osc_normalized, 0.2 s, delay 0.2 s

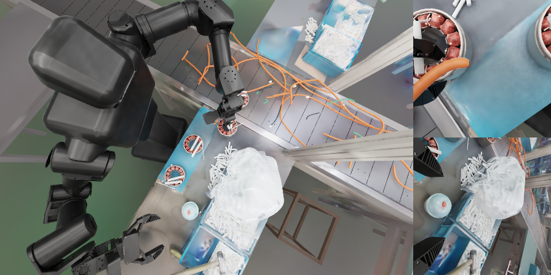R 267 -440 231, 77 31 -56, 38 -92 0, 94. L 422 99 47, 1 -1 -100, -55 84 -1, 29. Camera 371 -159 825, -4 18 -98, 98 21 0

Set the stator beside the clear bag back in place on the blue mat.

[0.000, 0.000, 0.000, 0.000, 0.000, 0.000, -1.00, -0.252, -0.028, 0.002, 0.000, 0.000, 0.000, 1.00]
